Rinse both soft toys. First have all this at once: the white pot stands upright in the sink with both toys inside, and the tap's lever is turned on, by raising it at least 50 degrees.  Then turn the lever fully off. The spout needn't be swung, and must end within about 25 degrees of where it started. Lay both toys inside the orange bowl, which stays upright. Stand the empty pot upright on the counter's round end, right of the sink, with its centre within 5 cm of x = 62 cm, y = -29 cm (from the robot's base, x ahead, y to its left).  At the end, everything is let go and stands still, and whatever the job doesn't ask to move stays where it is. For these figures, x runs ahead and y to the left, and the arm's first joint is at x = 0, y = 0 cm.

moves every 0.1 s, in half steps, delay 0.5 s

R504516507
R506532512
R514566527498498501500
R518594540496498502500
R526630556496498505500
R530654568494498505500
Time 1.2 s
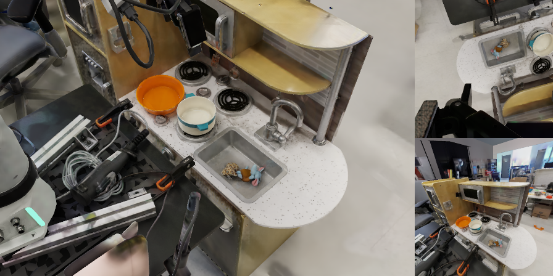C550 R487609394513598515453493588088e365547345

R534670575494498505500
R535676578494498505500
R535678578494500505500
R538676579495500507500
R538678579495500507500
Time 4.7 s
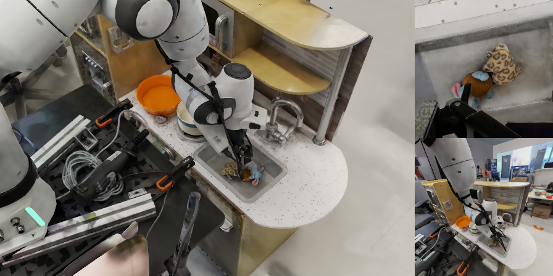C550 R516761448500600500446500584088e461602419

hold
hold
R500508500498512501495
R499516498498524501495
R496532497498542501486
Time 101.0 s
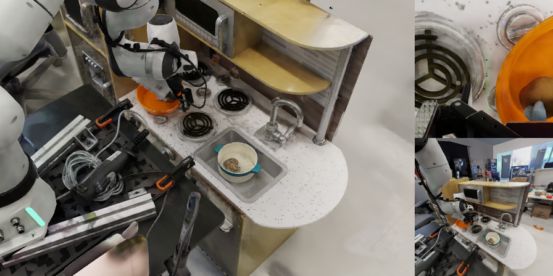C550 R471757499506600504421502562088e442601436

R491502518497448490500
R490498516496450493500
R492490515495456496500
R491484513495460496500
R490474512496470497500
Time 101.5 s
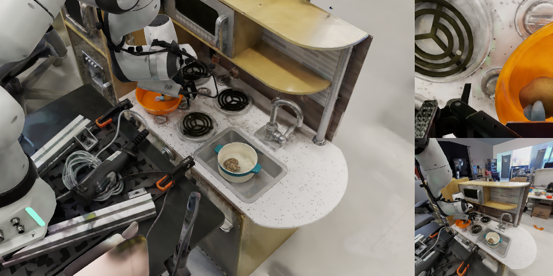C550 R472757503511599509406507533088e442602436

R491462509496478500500
R491448505496486502500
R492432502496490502500
R496424497496494502500
R495420489
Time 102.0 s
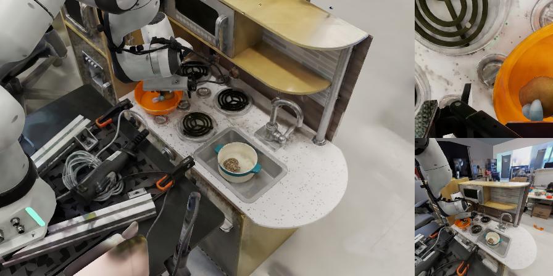C550 R472756507513599511401512506088e441602437

R492434484
R487450480
R487464480
R486472480
R488474481
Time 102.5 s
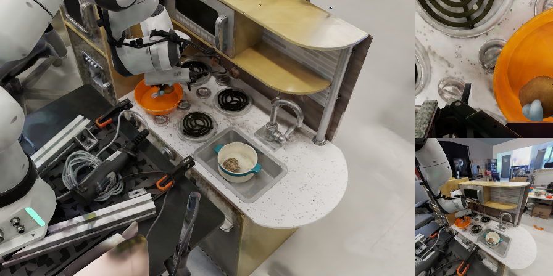C550 R472751510513598512401513499088e442600436

R489472483
R493474486
R495478489
R496488493
R496496497
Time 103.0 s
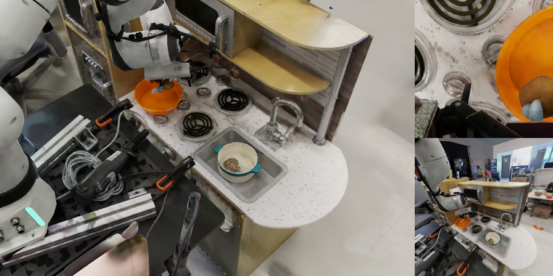C550 R472747510513599511401513499088e442596435

R497504499
R501506502
R502506504
R503506505
R503506505
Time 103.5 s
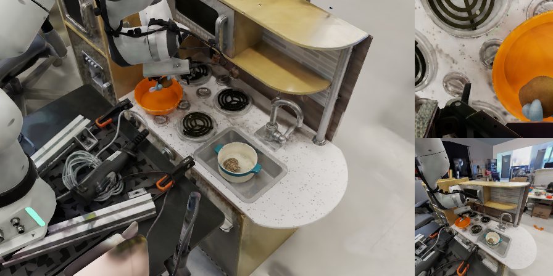C550 R471743508512599510401512497088e442592433

R503506505
R503506505
R503506505
R503506505
R505512509499498494500
R508520512495494487500
R509526513491490482500
R508530516489490479500
R506530517489492479500
R509532518491492478500
R512536514495496485500
R512542510496500493500
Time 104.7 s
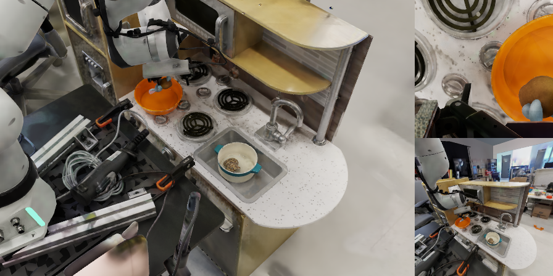C550 R471744507513599509401514494088e441593434

R513540507
R514536506
R512530505
R510526506
R509518504502504490500
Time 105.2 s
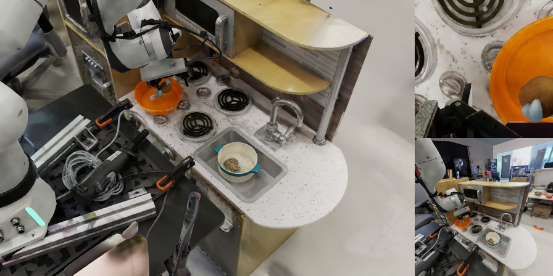C550 R471749509522597504404523486088e435598439

R506514504503504485500
R504510503504504478500
R502506504504502473500
R498504501506502472500
R496502500506502472500
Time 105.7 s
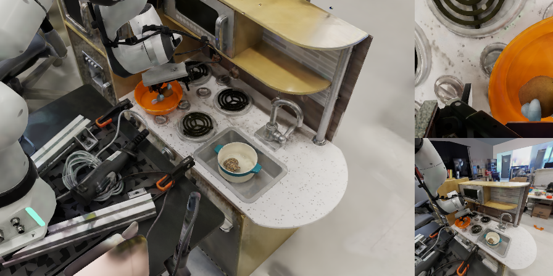C550 R472754509523597504404523485088e434602441

R496504497507504474500
R495504496508504476500
R498506496508502480500
R503508496507502483500
R507510496506502490500
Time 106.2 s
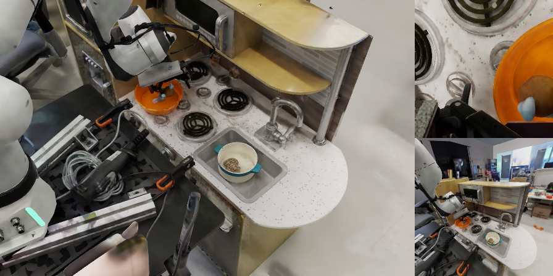C550 R473753510536593504408537486088e424603445

R512514496504502495500
R510514497
R509514495
R505516497
R504516498
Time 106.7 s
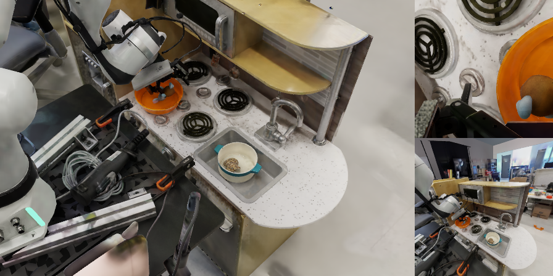C550 R474751511550587506415550486088e411605449

R504516498
R504514498
R502514499
R500512500
R500512500
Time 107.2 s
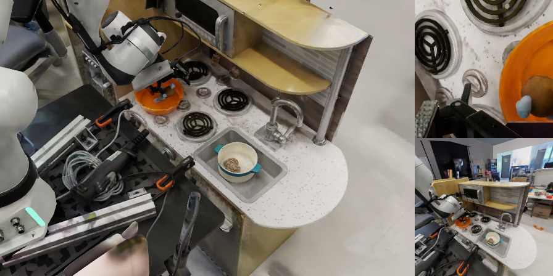C550 R475751510551586506415551487088e410605449

R500512500
R498512501
R498512501
R498512501
R498512501
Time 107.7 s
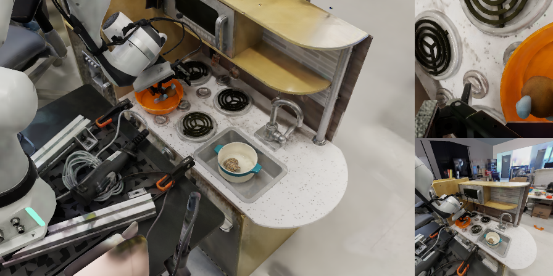C550 R475752510551586507415551487088e410606449

R498512501
R498512501
R498512501
R496504500
R494494501
R488486499
R484478499
R481468498
R476458497
R475448495
R478438491
R481442489
R486452487
R488462486
R488468486
R487472488
R488472490
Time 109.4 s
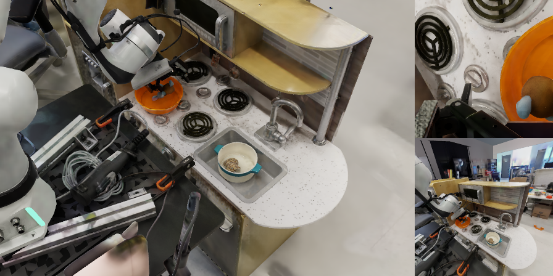C550 R474749511551586508415552487088e409604449

R489474492
R494480492
R496488493
R502496495
R504502498
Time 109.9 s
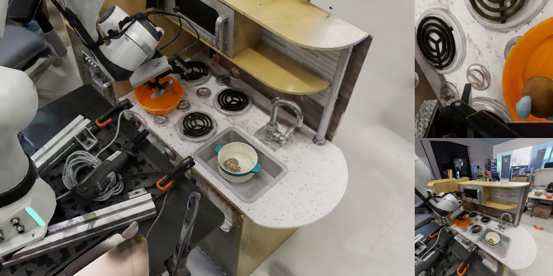C550 R473746511551586508415551488088e408601449

R504504500
R504504503
R502504504
R502504504
R500504504
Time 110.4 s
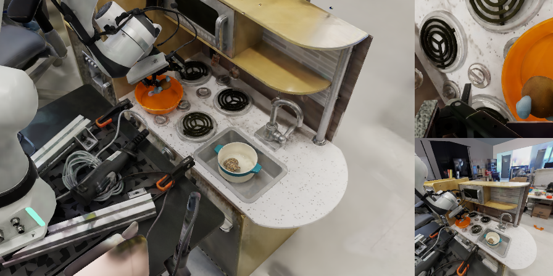C550 R472743510550586507415551488088e407597448

R501504506
R501504506
R501504506
R498488496505506504500
R495472489508514507500
R495456473512524514500
R496444457515532521500
R504448433518544531500
R507458420522554538500
R512468409524560544500
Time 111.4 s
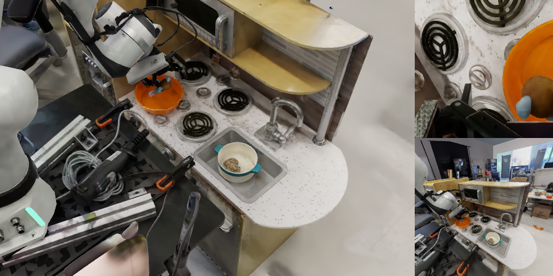C550 R472743509551586507415551490088e407596448

R515474407525562545500
R518478403524564544500
R519478405522566543500
R523476405519566542500
R526476406516564541500
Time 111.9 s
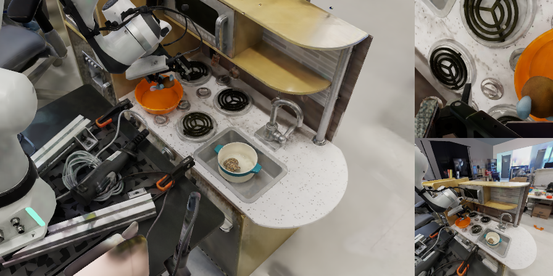C550 R475737501543590503411542515088e414588443

R527476412514556536500
R525476418509550531500
R515478436507538523500
R506480454506528520500
R496482475505514513500
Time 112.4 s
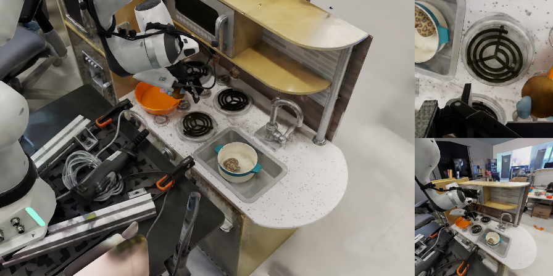C550 R482736483521598500420517557088e434580432

R492482488503506510500
R491482496503500505500
R491482496
R493482495
R496482493
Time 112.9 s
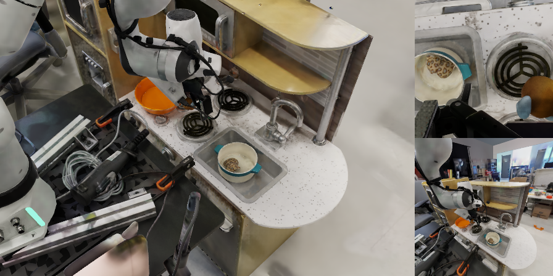C550 R488736470506600501439503579088e449577419

R499484494
R500488496
R500494496
hold
hold
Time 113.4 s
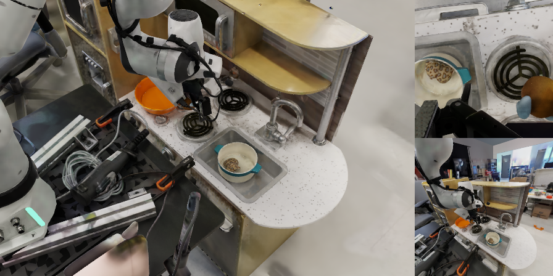C550 R487735470504600502441501580088e450577417

hold
R500502504
R502502504
R502502504
R504502503
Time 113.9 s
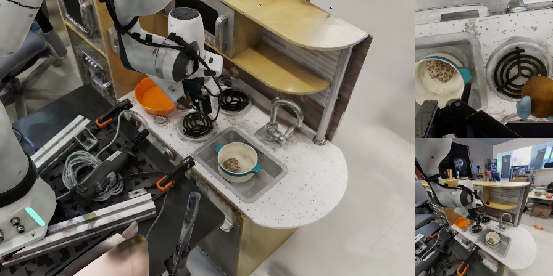C550 R487733469503600502440500580088e450575416

R504502503
R504502503
R504502503
R506504499498504501500e503504501
R512510489496514502500e505508502
R524518472493528504500e508512503
R537526454489546505500e513518503
R548536435485562505500e516526505
R556546420481578507500e522536507
R557554408478592509500e525544510
R556558402476604510500e528550511
R551560398474614511500e528556511
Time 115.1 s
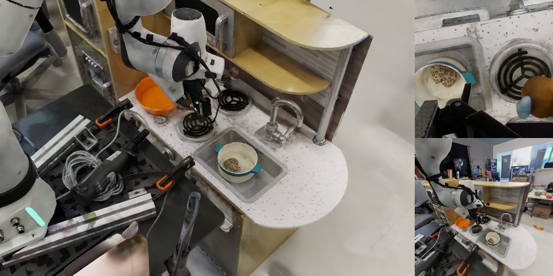C550 R488734467501600500446500584088e450575415

R545560399473622514500e530560511
R538558402471630515500e530564510
R532554412471634517500e531566509
R527552426472636519500e530568507
R526548442472636521500e530570505
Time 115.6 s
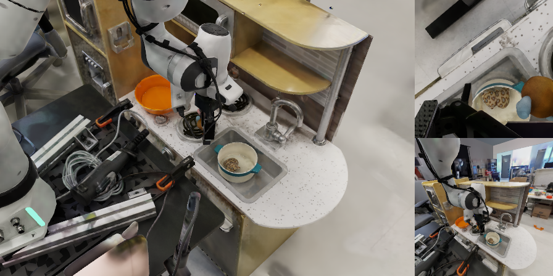C550 R495739450490599490496510599088e453579415

R528542459473636523500e530572505
R533538477474632524500e529572503
R540532491478628527500e526572502
R547528505483622529500e525572501
R555522515486616530500e524570499
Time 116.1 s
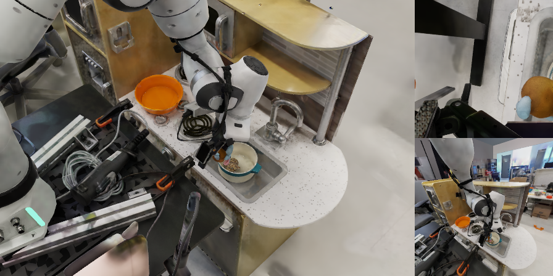C550 R499746432468594493568529568088e458587415

R563518522489608530500e521568498
R567512526493598530500e519566497
R569508530496588531500e518564495
R570504527498576530500e516560496
R566502525499566530500e513558495
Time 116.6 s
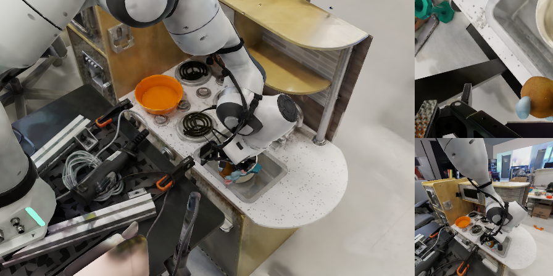C550 R503749431454587519588548495088e462596414

R562502520500554527500e512552496
R554504513500544522500e510548497
R543508505498534519500e508540498
R529514496496522513500e506534499
R517518489492514511500e504528500
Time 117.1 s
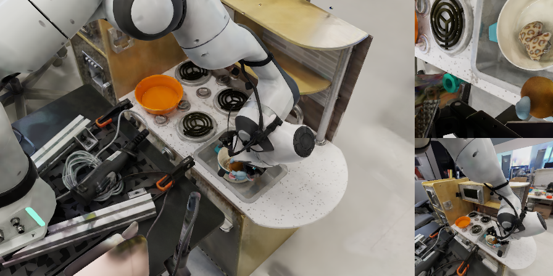C550 R514747440458577549560564451088e465603413

R510520484491508509500
R507520483490504507500
R506520481490504507500
R505520479491504505500
R502518481491502505500
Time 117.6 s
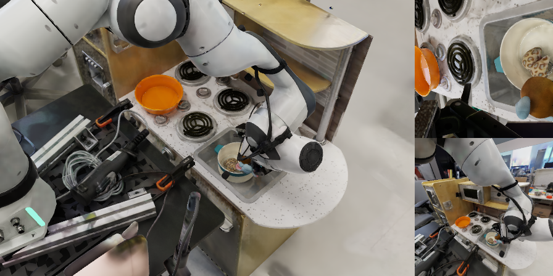C550 R522743445464569562540572443088e466608413

R500514487495500503500
R499508494
hold
hold
R498496501
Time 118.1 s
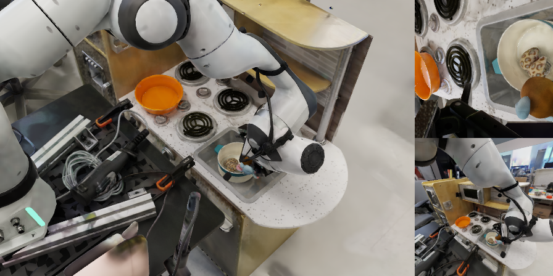C550 R523745444464570562537572441088e467609412

R497496499
R497496499
R497498499
R497498499
hold
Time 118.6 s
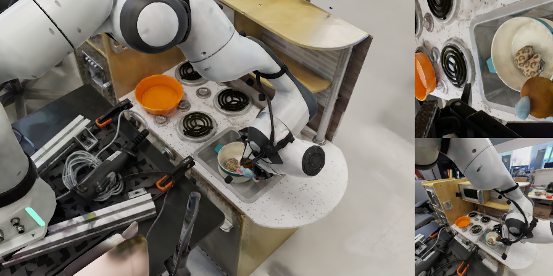C550 R523746443464570561536571439088e467611412

hold
hold
R500516500
R500534500
R502554499
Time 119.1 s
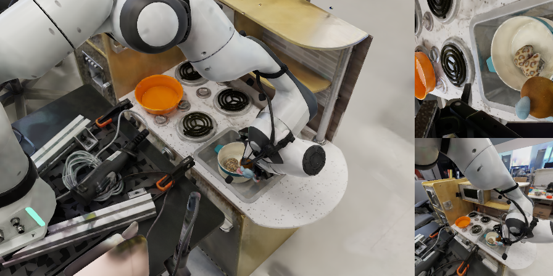C550 R523746443463571561536571440088e467611412

R504570500
R507574501
R513572503
R521556501504506498500
R528542502505506497500
R531526500504508495500
R531514500504508495500
R528506502505508497500
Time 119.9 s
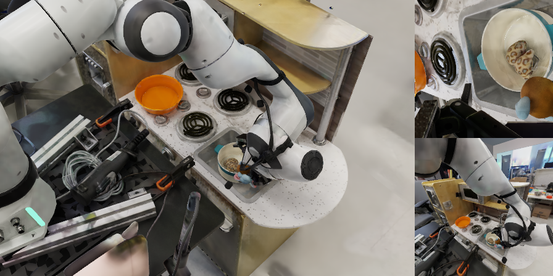C550 R521754442461571558537570439088e467616412

R527502500505506497500
R523502497504506498500
R521502496504506498500
R519502493504504498500
R520500490
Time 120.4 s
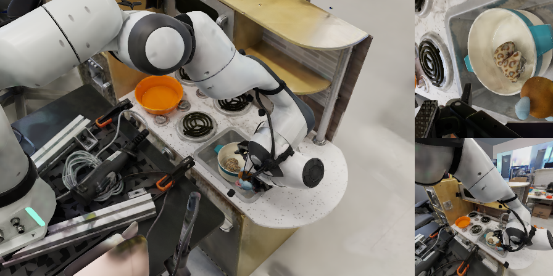C550 R523758440461572558537570439088e468622410

R518500491
R514502493
R512502494
R511504495
R509504495
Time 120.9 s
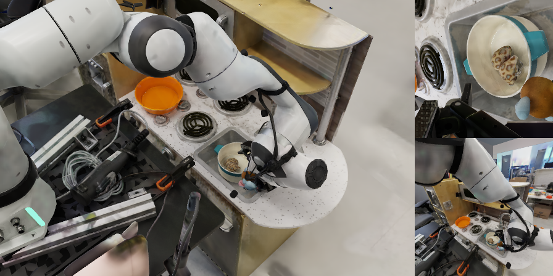C550 R525757440462572559537570439088e469622409

R507504496
R503506501
R498504505
R496504509
R496502509
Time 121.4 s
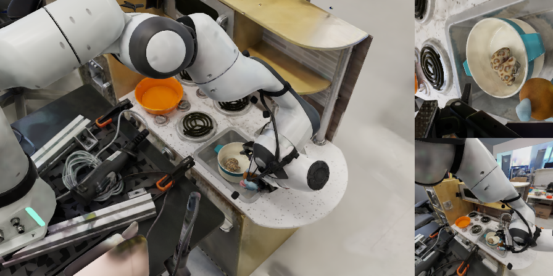C550 R527757439463571560537570439088e469622408

R496500506
hold
hold
hold
hold
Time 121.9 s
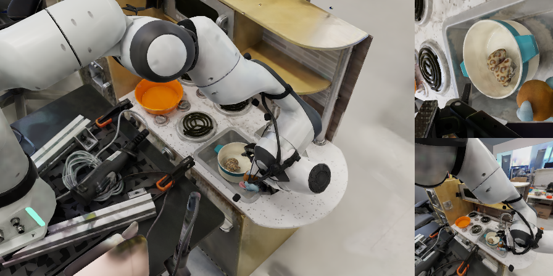C550 R528758438463571560537570439088e470623407

R504498495
R509496491
R513496486
R516496483
R517496480
R518498478
R517500476
R514502475
R513504473
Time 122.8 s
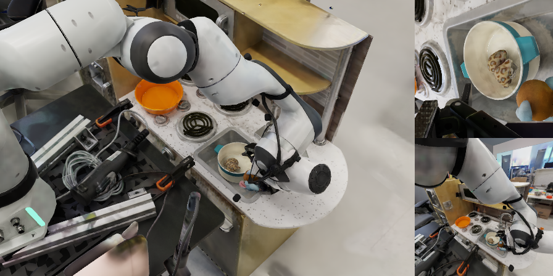C550 R528758438464571561536571439088e470623407

R513504473
R514504475
R514502475e510512475
R514502475e510512475
R515502477
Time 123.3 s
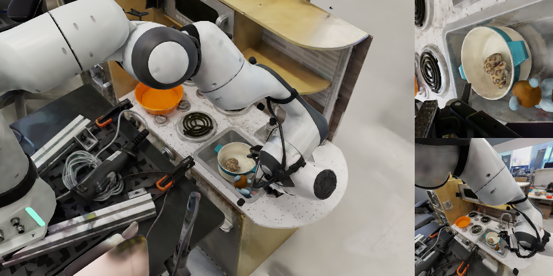C550 R532757436465570562536571440088e471624404

R512502485
R505504493
R501504497
R497504499
hold
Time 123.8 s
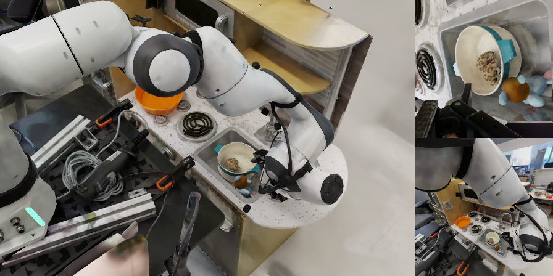C550 R534756431465571561537571440088e473625401

hold
hold
hold
hold
hold
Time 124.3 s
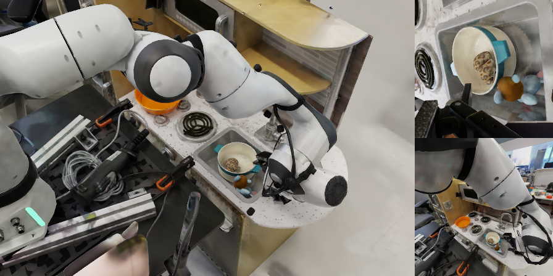C550 R536757430464571561537570440088e473626399

hold
hold
hold
hold
hold
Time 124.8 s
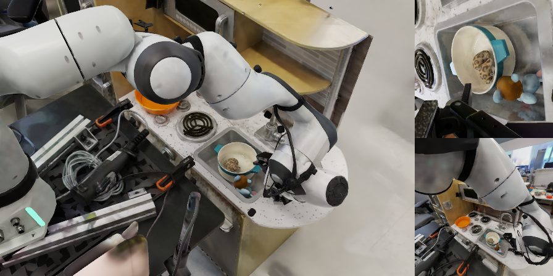C550 R536757430463571560537571439088e473626399

R496480502500492491500
R492460502500484482500
R486448503502468470500
R476442501503454458500
R470446498502440447500
R462452495503428440500
R456456493503422436500
R454458490504420433500
R454460490504418433500
R453460488504416433500
R453462488503412440500
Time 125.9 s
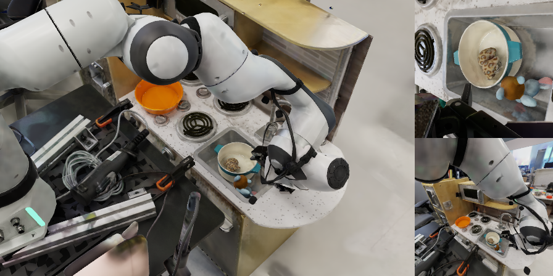C550 R535751432464575555563563455088e471618404

R453462488501410445500
R457466490499408449500
R461470490498406452500
R463474494496404453500
R466476495494402454500
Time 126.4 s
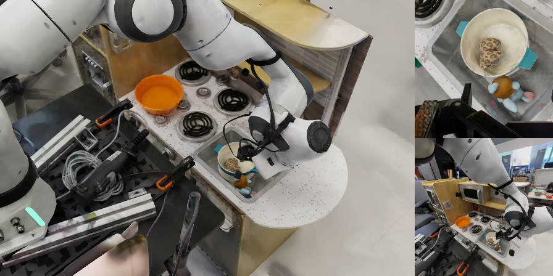C550 R530747434472586542595531499088e464606415

R467480497495402455500
R468482498495402455500
R469484500496402462500
R470486502496400466500
R473488505494398471500
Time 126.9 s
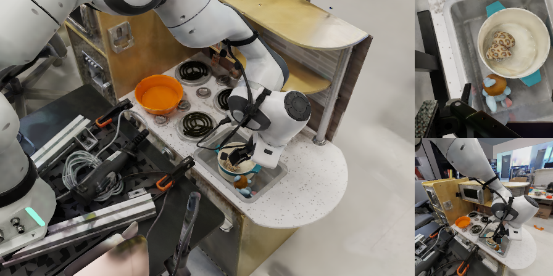C550 R525745437478593528584503554088e456599423

R476490506494396474500
R479492506493396477500
R481494507493396477500
R484498508493396477500
R488500506493394477500
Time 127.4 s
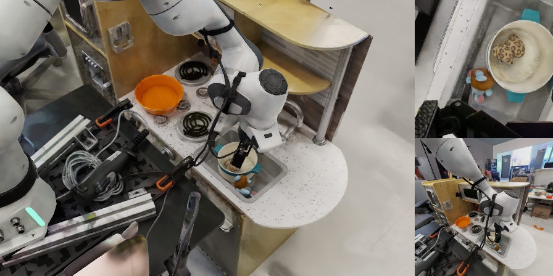C550 R521745440487598516535489593088e450596429

R489504505494394479500
R491508505494394480500
R495514503496394484500
R500518500497394486500
R505522497498394487500
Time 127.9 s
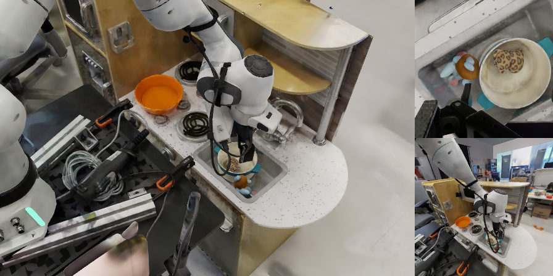C550 R519747445492599507470491595088e446596431

R512524496498396487500
R515530499499408489500
R517538503499418489500
R516538501500438491500
R515536499500452491500
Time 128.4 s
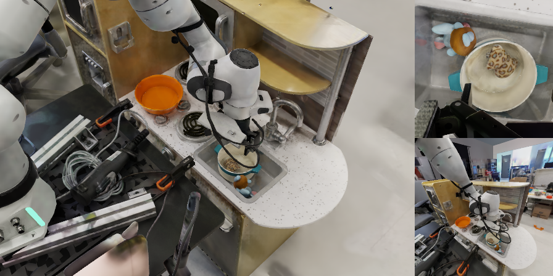C550 R517750449498600503417497556088e446597432

R513524495498468492500
R512514494499480494500
R512506494499488494500
R510502493499490494500
R509502491499492494500
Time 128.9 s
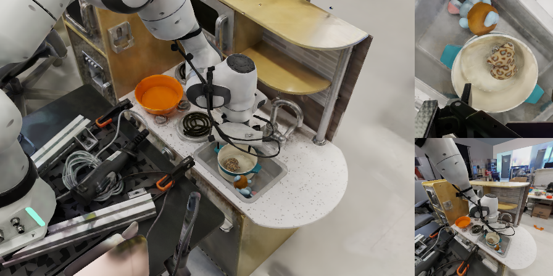C550 R517756451500600503400499508088e450600429

R508502489499494494500
R506502490500496496500
R503502492
R499500494
R496498497
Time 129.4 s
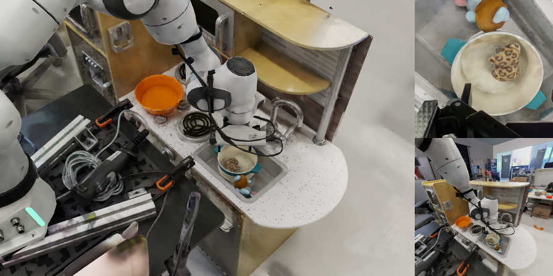C550 R518758451500600503400500500088e452603429

R496496500
R496496500
R496496500
R497496499
R497496499
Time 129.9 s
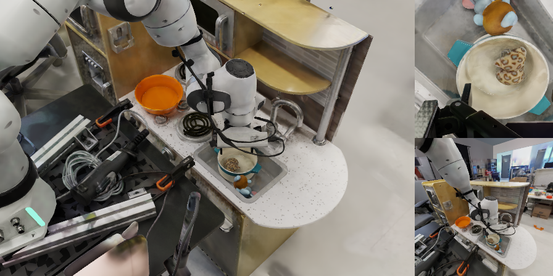C550 R520759450503600502400503497088e452604429

R497496499
R498496501
R498494501
R498494501
R496504505498500501487
R494516505497500504487
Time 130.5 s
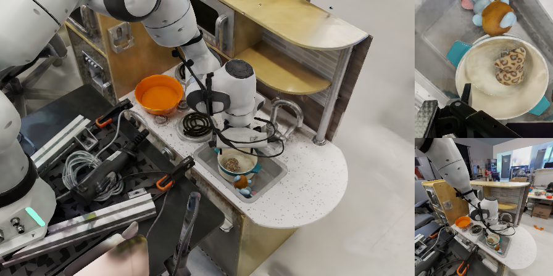C550 R519759450503600503400503497088e452604429

R490526507496500505476
R490538507496500505486
R492554506494500505483
R497566508496500505493
R502578508
R506586508
